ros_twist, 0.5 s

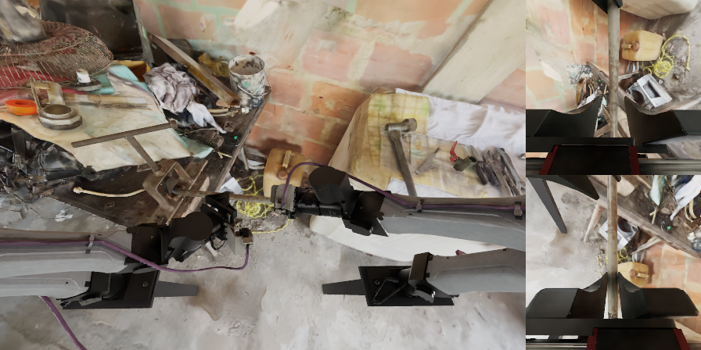R 212 -60 29, 31 78 -55, 92 -10 38, 20. L 204 98 46, 68 -57 -46, -50 9 -86, 50. Camera -24 -1 567, 52 -1 -85, -1 -100 0

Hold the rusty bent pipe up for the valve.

right_twist: {linear: {x: 0.002, y: -0.001, z: 0.000}, angular: {x: 0.00, y: 0.00, z: 0.00}}
right_gripper: {position: 0.000}
left_twist: {linear: {x: -0.001, y: 0.000, z: -0.001}, angular: {x: 0.00, y: 0.00, z: 0.00}}
left_gripper: {position: 0.050}
